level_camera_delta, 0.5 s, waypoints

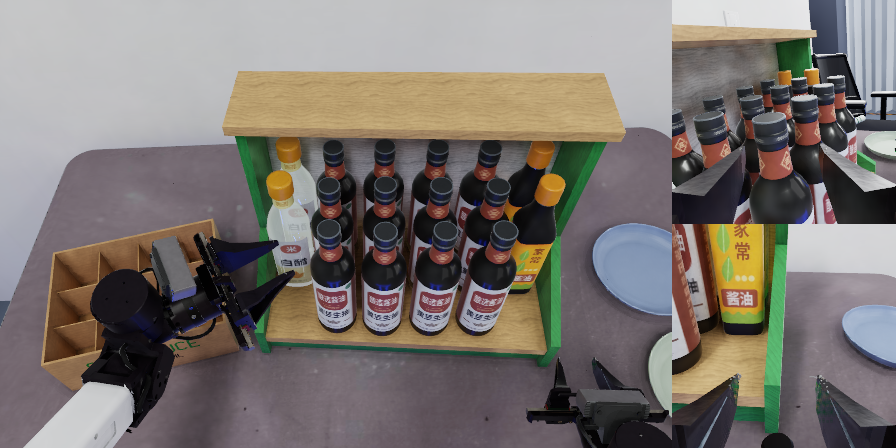R 306 736 289, 3 26 96, 100 0 -3, 46. L -101 561 365, 89 -8 45, 45 11 -89, 46. Camera 871, -4 80 60, 100 5 0

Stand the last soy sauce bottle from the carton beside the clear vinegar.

R500500500500500500499 L480520454485469500501
